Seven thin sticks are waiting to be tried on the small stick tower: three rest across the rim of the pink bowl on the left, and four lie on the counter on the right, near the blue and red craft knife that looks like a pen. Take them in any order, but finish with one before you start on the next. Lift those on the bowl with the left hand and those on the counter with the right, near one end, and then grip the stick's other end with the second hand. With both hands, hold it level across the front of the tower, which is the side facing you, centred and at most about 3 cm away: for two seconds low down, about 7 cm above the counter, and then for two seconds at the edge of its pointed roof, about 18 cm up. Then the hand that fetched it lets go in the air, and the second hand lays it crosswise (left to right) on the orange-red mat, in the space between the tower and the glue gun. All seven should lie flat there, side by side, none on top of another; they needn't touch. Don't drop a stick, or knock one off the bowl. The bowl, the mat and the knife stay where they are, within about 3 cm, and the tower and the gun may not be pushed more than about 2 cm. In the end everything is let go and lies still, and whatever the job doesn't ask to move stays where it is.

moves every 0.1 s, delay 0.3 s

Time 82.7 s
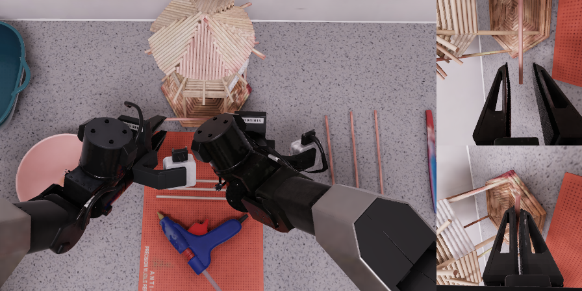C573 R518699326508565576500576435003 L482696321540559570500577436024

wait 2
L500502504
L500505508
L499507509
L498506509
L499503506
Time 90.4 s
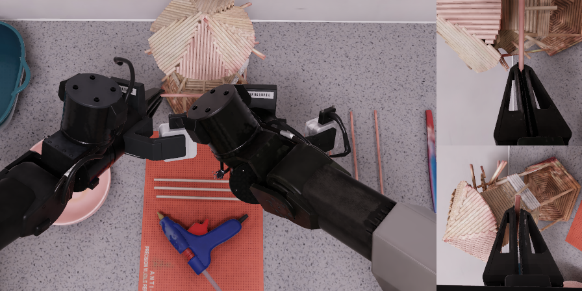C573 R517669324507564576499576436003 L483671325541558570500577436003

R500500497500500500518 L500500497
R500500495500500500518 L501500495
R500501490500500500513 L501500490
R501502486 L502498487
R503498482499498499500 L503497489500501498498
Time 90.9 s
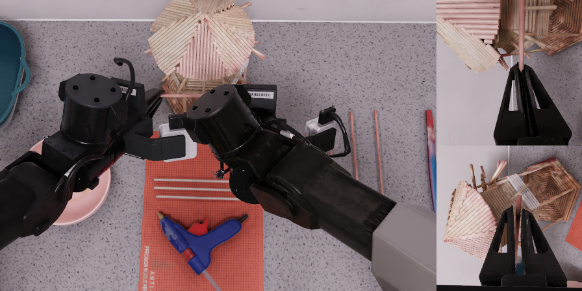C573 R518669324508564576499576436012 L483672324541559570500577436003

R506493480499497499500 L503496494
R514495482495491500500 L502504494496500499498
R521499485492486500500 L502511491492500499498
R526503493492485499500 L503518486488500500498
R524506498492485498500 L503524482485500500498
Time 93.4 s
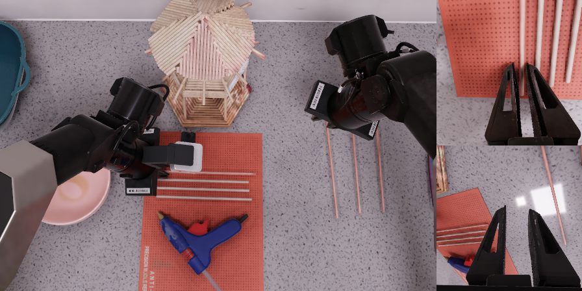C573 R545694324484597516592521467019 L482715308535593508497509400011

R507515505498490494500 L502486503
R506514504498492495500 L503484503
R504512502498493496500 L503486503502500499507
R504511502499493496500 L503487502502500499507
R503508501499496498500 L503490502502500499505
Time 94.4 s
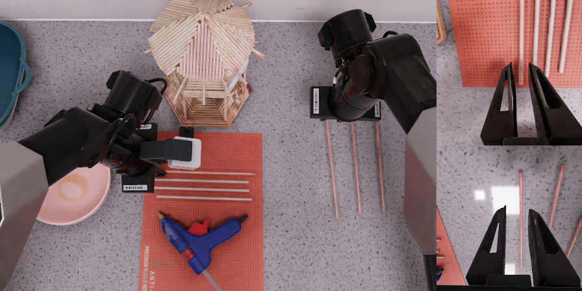C573 R550704328497599509600504497019 L481710308534594507497508400017

R501506500499497498500 L503495501
R500505499 L503496501
R500503499 L503496501
R500502499 L503496501
R500502499 L502498501
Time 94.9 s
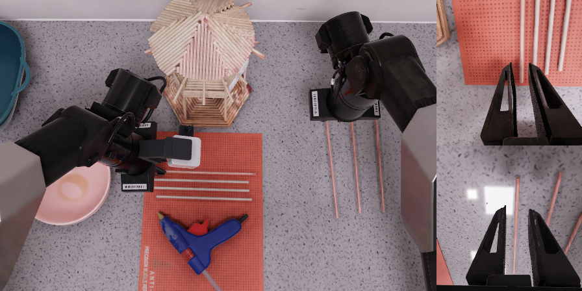C573 R551707329499600509600501502019 L481709308534594507497509400017

R500501499
R500501499
hold
hold
R501506500 L500497501504500500508
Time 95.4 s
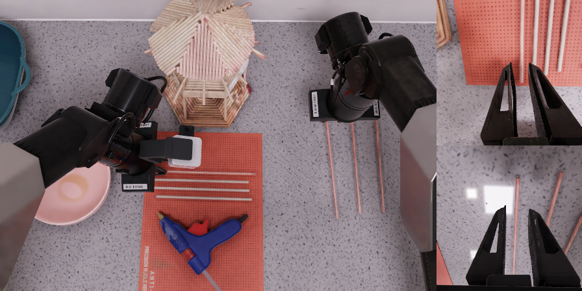C573 R551707329499600509600501503019 L482708308535593508497509400017

R501511500 L500494501507500499508
R502519499 L499490500510500499500
R502522499 L499488501513500499500
R502519498 L499487502516500499500
R501514499 L499487503517500499500
R501509500 L499489504517501499500
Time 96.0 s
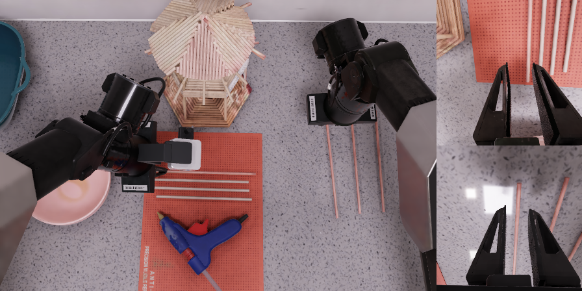C573 R551712329499600509600501503019 L482705309537591519498521402024

R501507500 L499490506518501499500
R501504500500500500481 L498493508517500499500
R501502500500500500481 L498494508516500500500
R501502499500501500492 L498497509514500500500
R500502499 L499498508512501500500
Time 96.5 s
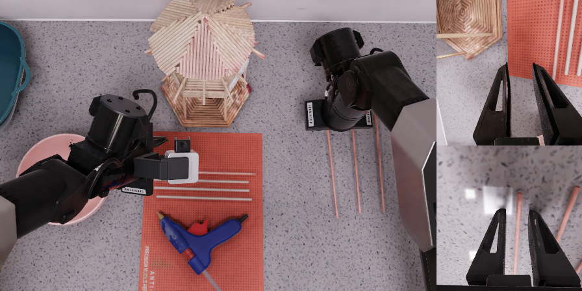C573 R551717329499600509600500503014 L482699313539580545499550413024

R500499499 L498500507510501500500
R500495499 L498502506508500500500
R499487499500503501498 L497503507507500501500
R498479499500506502498 L497504507506500501500
R495476497501512505498 L498505506505500501500
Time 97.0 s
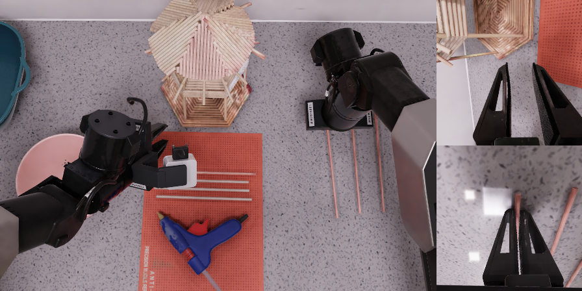C573 R552717329499600509600500503003 L482695318541566562500569427024

R493474497502517507498 L498505506505500501500
R493477496502518508498 L497505504503499501500
R493482496502517508498 L496506501
R492486495503517508498 L497505500
R491487496504517508498 L497504500
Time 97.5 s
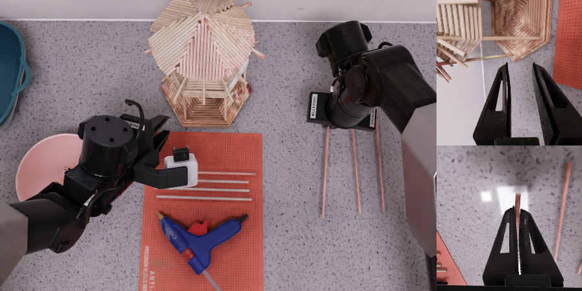C573 R550709327495599509598507484003 L483694321542558569500576435024

R491488495504517508498 L497504500
R490488496504517508498 L498504500
R490489495505517508498 L498504501
R490490496506517507498 L498502501
R491491495506516507498
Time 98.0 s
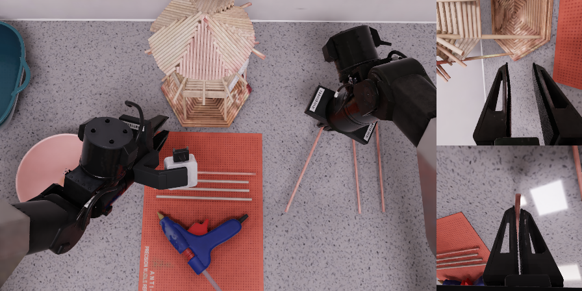C573 R547705325486598516587520454003 L483695321542558570500577436024

R491492496506516507498
R492493496507517507498
R491493497507516506498
R491493497508516505498
R491494498508516505498
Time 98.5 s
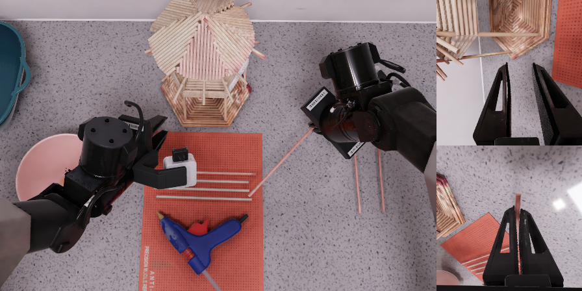C573 R543702324481593530565535433003 L482696321541559570500576435024

R491495496508516505498
R492496497509516505498
R491496498509516505498
R490497498509516504498
R488497499510515503498
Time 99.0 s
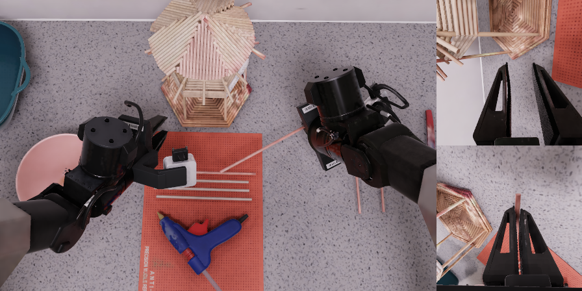C573 R540700324485587547540549422003 L482696321541559570500576435024

R487498498510515503498
R483499499511515503498
R480500500511514503498
R476503500509510502498
R475503501508507501498
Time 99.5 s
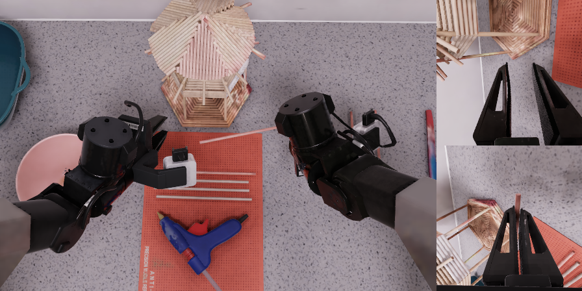C573 R536698324498576565513564425003 L482696321541559570500576435024

R476500502506504501498
R479499502505502501498
R484499503503502501498
R486499502
R488498502502501500498
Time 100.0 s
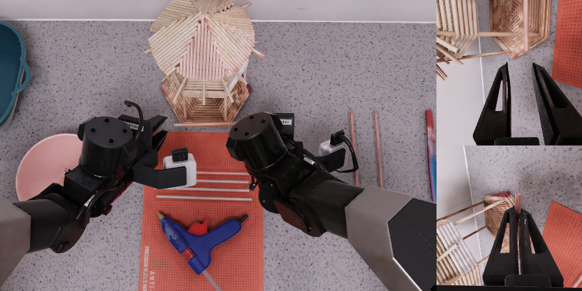C573 R527699325507567574501574433003 L482696321541559570500576435024

R489498501
R492500501
R493499501
R493498501
R494498501
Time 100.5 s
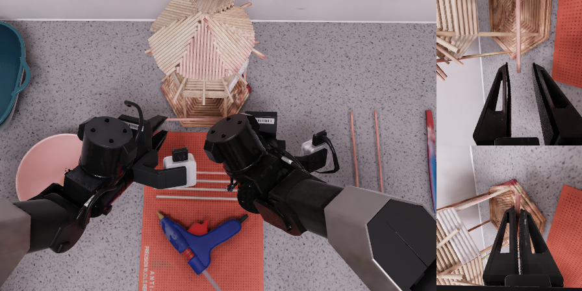C573 R521698326508564576500576436003 L482696321541559570500576435024

R494499501
R494499501
R494499500
R497498500
hold
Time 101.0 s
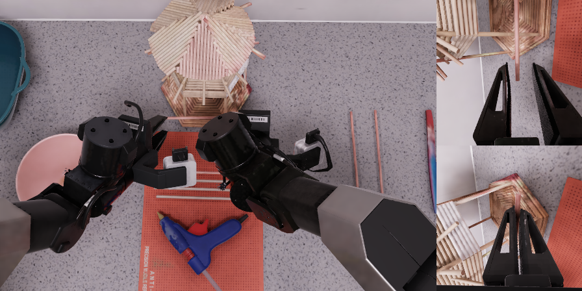C573 R519698327508564576500576435003 L482696321541559570500576435024

hold
hold
hold
hold
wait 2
L500502504
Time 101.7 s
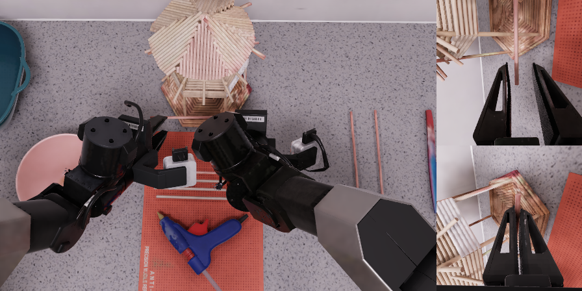C573 R518698327508564576500576436003 L482696321541559570500576435024

L500504508
L500506510
L501507508
L501505505
L501504505
L501505506
L501504504
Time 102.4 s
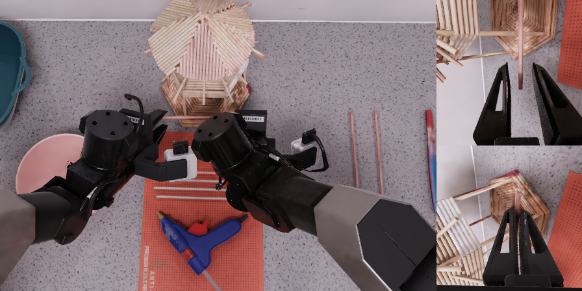C573 R518698327508564576500577436003 L482697325540559570500577436024

L501505504
L501504505
L501504504500501500476
L500503501500501500476
L500501500500500500489
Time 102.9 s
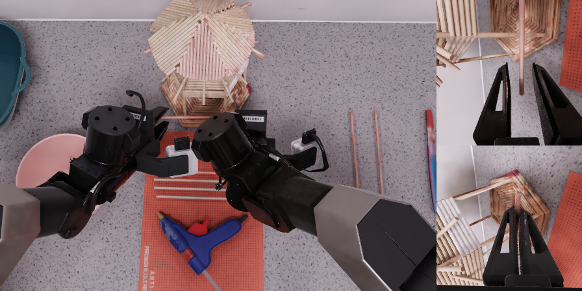C573 R518698327508564576500577436003 L482699327540559570500577436024

hold
hold
hold
hold
hold
hold
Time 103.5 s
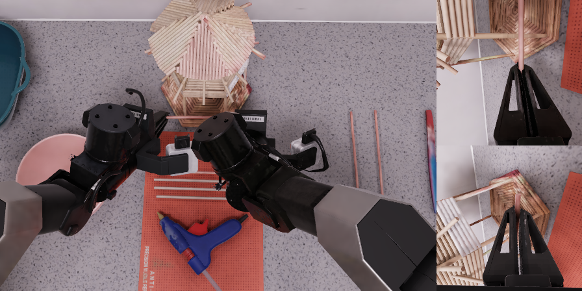C573 R518698327508564576500577436003 L483699327541559570500577436003

hold
hold
hold
hold
hold
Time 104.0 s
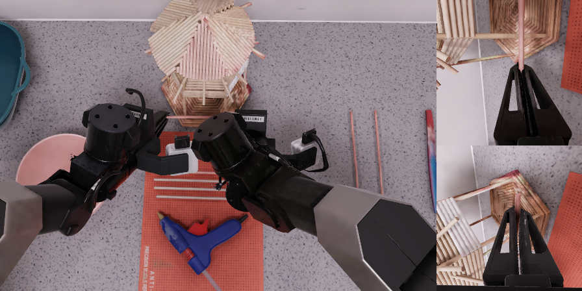C573 R518698327508564576500577436003 L483699327541559570500577436003

hold
hold
hold
hold
hold
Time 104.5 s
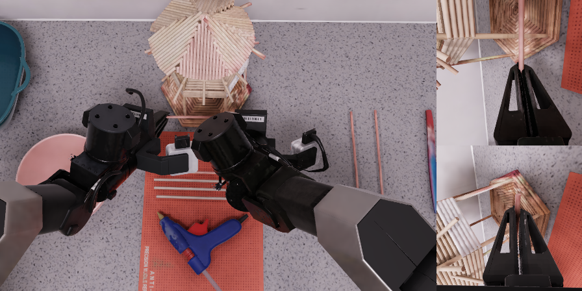C573 R518698327508564576500577436003 L483699327541559570500577436003

hold
hold
hold
hold
hold
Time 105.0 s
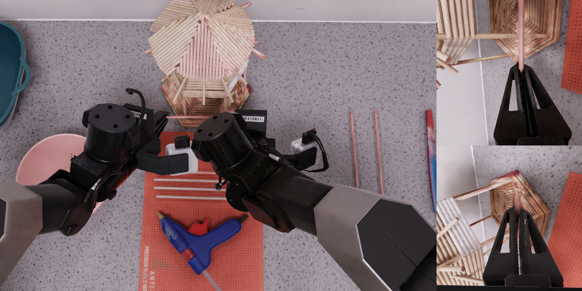C573 R518698327508564576500577436003 L483699327541559570500577436003

hold
hold
R500496493 L500496494
R500492487 L501491487
R499479481 L500479481
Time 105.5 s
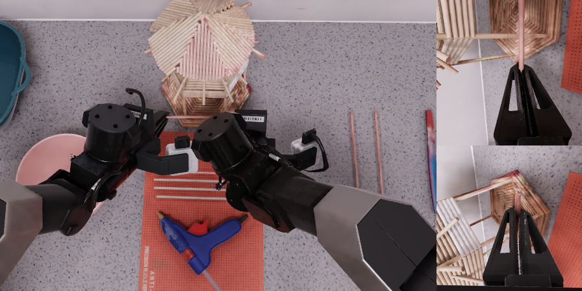C573 R518698327508564576500577436003 L483699327541559570500577436003

R500467478 L501467479
R500454485 L501454486
R500448492 L500448493
R499449505 L500448505
R499454512 L499453512
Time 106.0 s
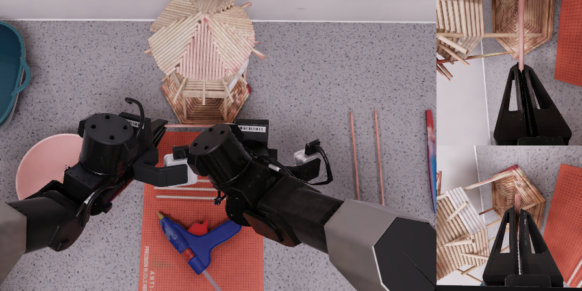C573 R518691320509565576500576435003 L483692321541560569500576435003

R499467515 L500466514
R498477514 L499476513
R498490508 L498490508
R499497504 L499497504
R499501501
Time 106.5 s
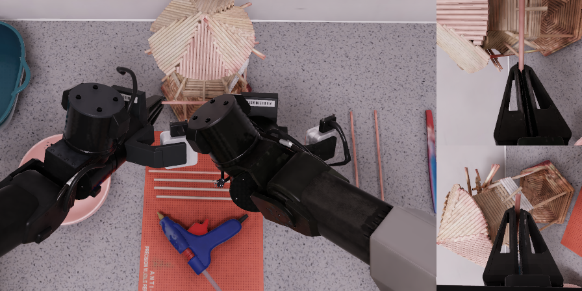C573 R518671322509564576500577436003 L483672323541558570500577436003

hold
hold
hold
hold
hold
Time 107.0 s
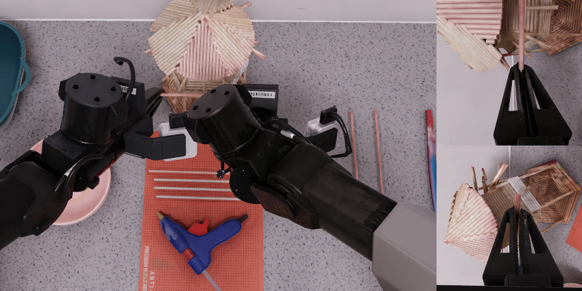C573 R518669324509564576499577436003 L483671325541558570500577436003

hold
hold
hold
hold
hold
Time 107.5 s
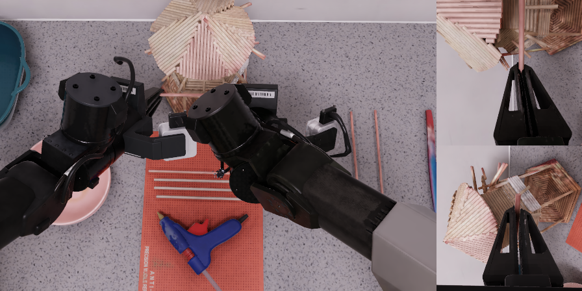C573 R518669324508564576499577436003 L483671325541559570500577436003

hold
hold
hold
hold
hold
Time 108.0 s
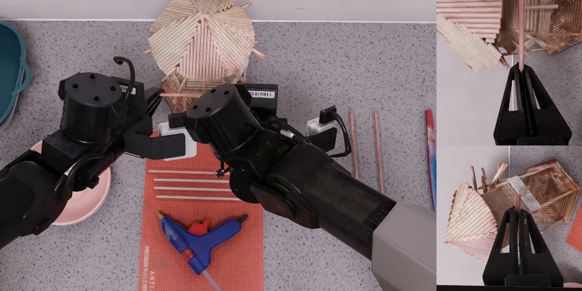C573 R518669324508564576499577436003 L483671325541559570500577436004

hold
hold
hold
hold
hold
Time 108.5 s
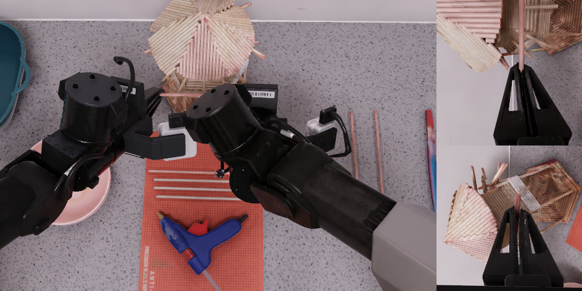C573 R518669324508564576499577436003 L483671325541559570500577436004

hold
R500500497500500500518 L500500497
R500500495500500500518 L500500495
R500501490500500500513 L500500490
R501501486 L500499486
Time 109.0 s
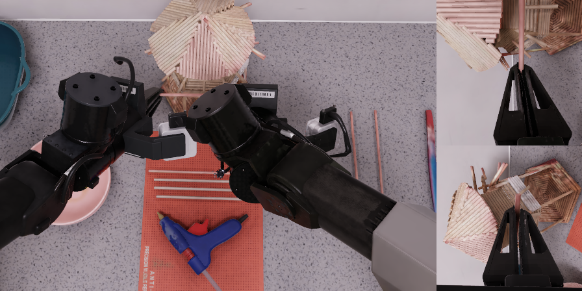C573 R518669324508564576499577436005 L483671325541559570500577436004

R504496483500499500500 L501498489
R507492481499498500500 L501499494500500499498
R517494483496492500500 L501507495495500500498
R525498485493486500500 L501514492492500500498
R532503493492486499500 L501522489488500500498
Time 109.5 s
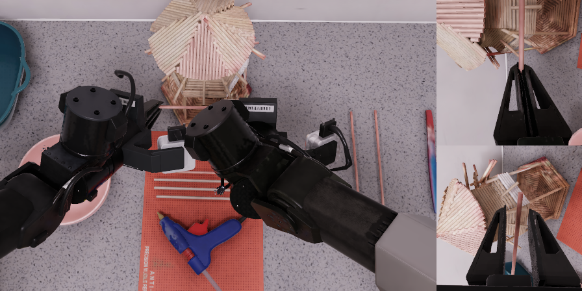C573 R518670319507565575501576435019 L482673321541560569499576435004

R531505498492486498500 L500530486484500501498
R527509502491486497500 L500533487482499502498
R526512503491486497500 L500532488482499502498
R525514505491486496500 L499532492482500501498
R525515505491486495500 L498532495482500501498
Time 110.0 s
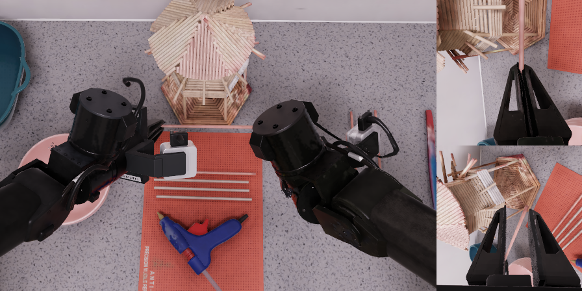C573 R527672314489575565520566428019 L483682316540572556499562422004

R523516507491486495500 L498533499483499502498
R522516508492486494500 L498534501483499502498
R522518509492486493500 L499534502485499502498
R521519509492486493500 L498532503487499502498
R521519510492486493500 L499528502491500501498
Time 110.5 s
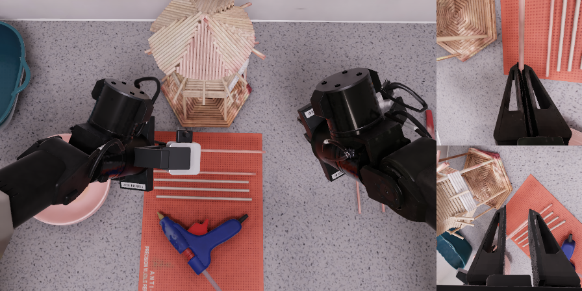C573 R536678316478584549546553429019 L483698312538587531497535406004

R521519510492486493500 L498524503495500501498
R520519511493486492500 L498517502
R520519511493485492500 L499512502
R519520511493485492500 L500506502
R520520511494485491500 L499505500
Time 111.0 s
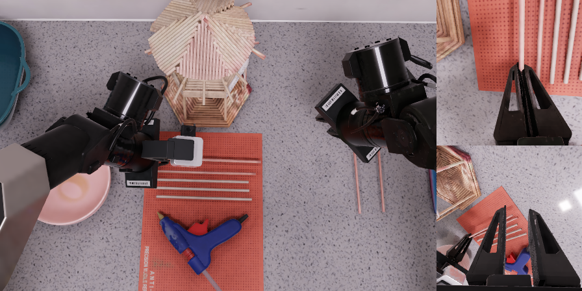C573 R545685320477592532570538440019 L482712312536592516497518402004

R519521511495485491500 L499502500500500500514
R519520511495485491500 L499500501500500500507
R518520511496485491500 L499498501
R517520511496486491500 L499496501
R514518509497488492500 L499492501
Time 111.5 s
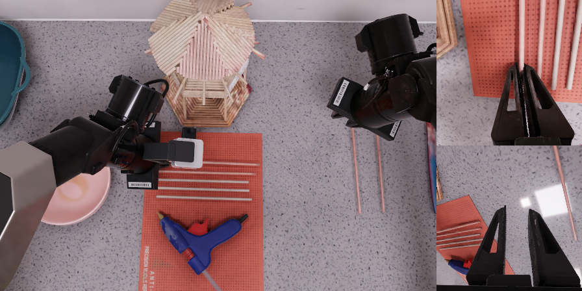C573 R553693324483597518590523462019 L482715312536592515497518402009

R512517508498490493500 L499489501
R510514506498492494500 L500488501
R509512505498493495500 L500487501
R507511504499493496500 L500487501501500500507
R506510503499494496500 L501488501501500500507
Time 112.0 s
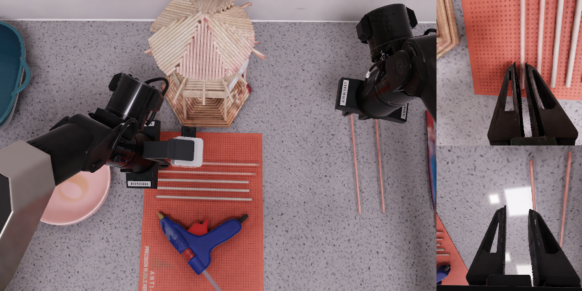C573 R559700329492599511598510483019 L482713312535592514497517401010

R505507501500497497500 L501491501
R504506501500497497500 L500491500
R504507501499496497500 L500491499
R504508502499496497500 L500492500
R504510501499495497500 L500494501
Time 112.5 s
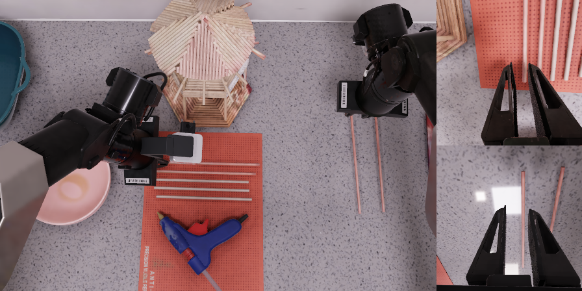C573 R561704330496600509600504493019 L482710312535592515497517401016

R503507500499497498500 L500496500
R502503499 L500497500
R502502499 L500497500
R502501499 L500496500
R502501500 L501497501
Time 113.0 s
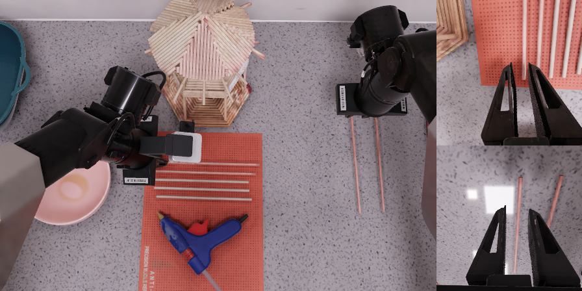C573 R562707331498600509600502500019 L482708312536592515497517401016

R502501500
R502501500
hold
hold
hold
